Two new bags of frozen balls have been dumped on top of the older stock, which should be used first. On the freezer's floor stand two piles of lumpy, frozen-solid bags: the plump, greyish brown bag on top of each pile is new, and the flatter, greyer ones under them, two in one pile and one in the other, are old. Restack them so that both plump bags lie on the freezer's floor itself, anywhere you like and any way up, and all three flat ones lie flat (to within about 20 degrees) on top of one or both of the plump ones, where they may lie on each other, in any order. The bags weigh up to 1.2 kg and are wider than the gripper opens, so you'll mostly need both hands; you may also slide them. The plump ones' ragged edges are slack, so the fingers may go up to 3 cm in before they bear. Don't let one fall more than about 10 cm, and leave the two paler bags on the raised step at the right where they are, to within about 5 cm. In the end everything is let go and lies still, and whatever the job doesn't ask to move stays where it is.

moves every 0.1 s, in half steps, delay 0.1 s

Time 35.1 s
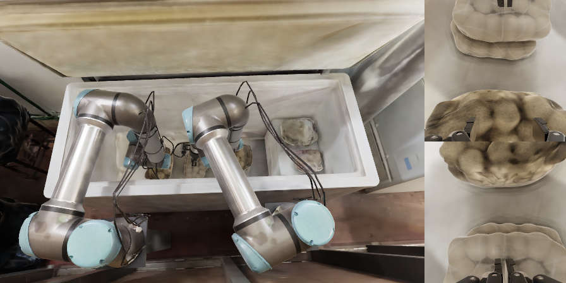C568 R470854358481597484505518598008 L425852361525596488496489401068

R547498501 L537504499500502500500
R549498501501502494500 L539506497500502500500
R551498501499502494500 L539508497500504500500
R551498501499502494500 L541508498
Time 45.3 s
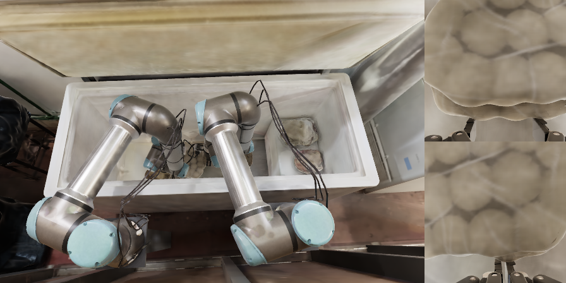C568 R490860359493598483510518598008 L449863361524596489491491401068

R440476507501500506500 L466476508
R437476508501500506500 L464476507
R435474508501500506500 L462476507
R435474508501500506500 L462476507
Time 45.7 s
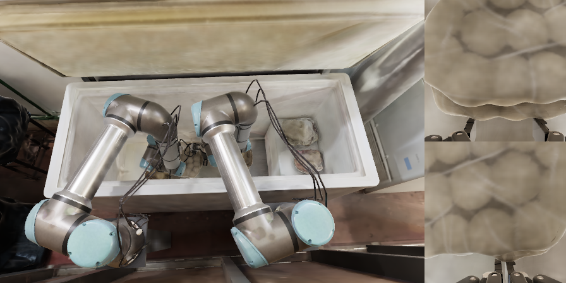C568 R485858359492598483510518598008 L444861361524596489491491401068

R435474508501500506500 L462476507
R435474508501500506500 L462476507
R435474508501500506500 L462476507
R435474508501500506500 L462476507500502500500
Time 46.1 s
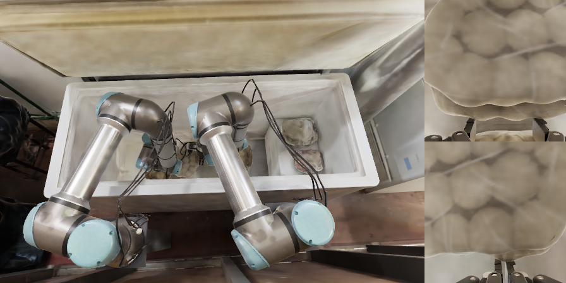C568 R480855359490598483510518598008 L438858361524596489490491401068

R435474508501500506500 L462476507
R435474508501500506500 L460476507
R433476508501500506500 L460476505
R433476508501500506500 L460478505
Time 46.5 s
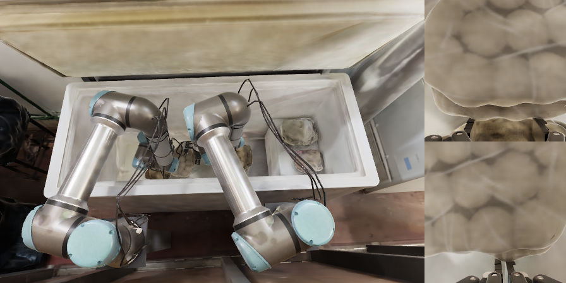C568 R475853360490598483510518598008 L433856362524596489490491401068

R433476510499500506500 L458478504
R433476510499500506500 L460478505
R433476510501500506500 L458480504
R433478510501500506500 L458482504
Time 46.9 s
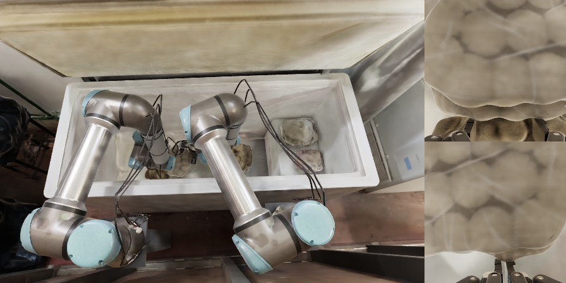C568 R469852360489598482510519598008 L428854362524597489490491401068

R433478510501500506500 L458482504
R433480510501500506500 L458484504
R433480510501500506500 L458484504
R431482509501500506500 L458486504
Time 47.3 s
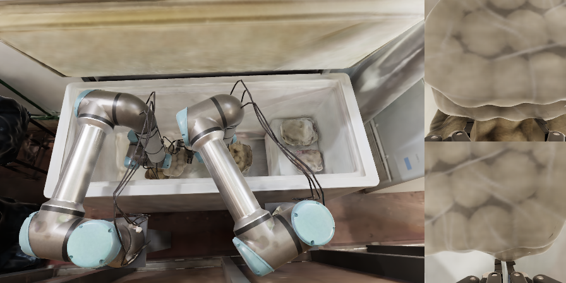C568 R463850360487597482509520598008 L421853362524597489490491401068

R431482509500500508500 L458486504
R431482509500500508500 L457488504
R431482509500500508500 L457488504
R431484509501500506500 L457490504
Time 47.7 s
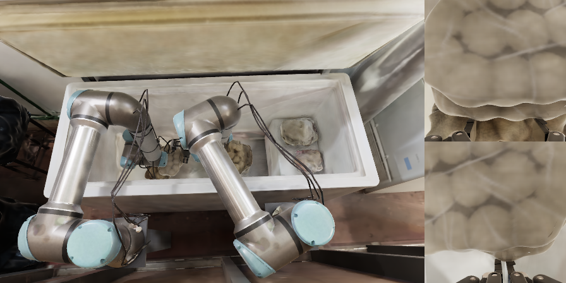C568 R457849360486597481509520597008 L416852362524597489490491401068

R431484509501500506500 L457490504
R431486509501500506500 L457492504
R431488509501500506500 L457494504500500500500
R431488507501500506500 L457494504
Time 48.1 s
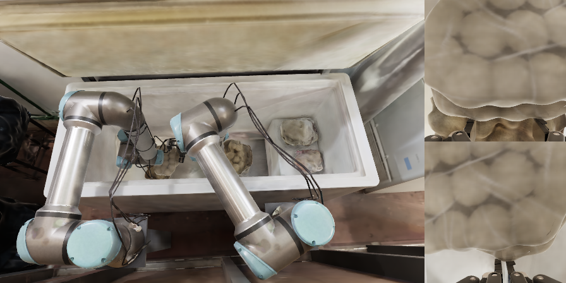C568 R451848361485597481509520597008 L410851362524597489490491401068

R429490507501500506500 L457494502
R434498506501500506500 L459502502
R436508506501500506500 L463512503
R438516505 L465520502
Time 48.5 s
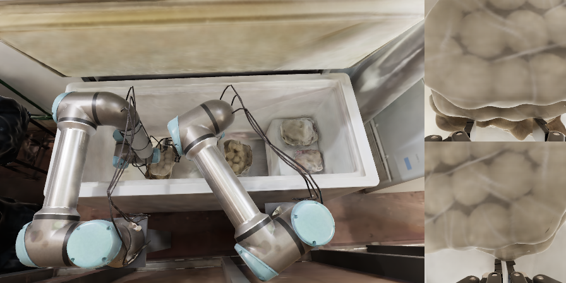C568 R446848361484597481509520597008 L405851363523597489490491401068

R444518504 L471524501
R453518501 L480524498
R463516501 L488522498
R469516500 L496520497
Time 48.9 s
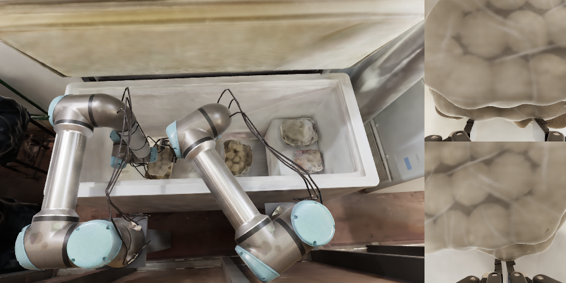C568 R441850361483597481509520597008 L400853363523597489490491401068

R475514501 L500520498
R479514502 L504518499
R482514501 L507518497
R482510501 L507514497
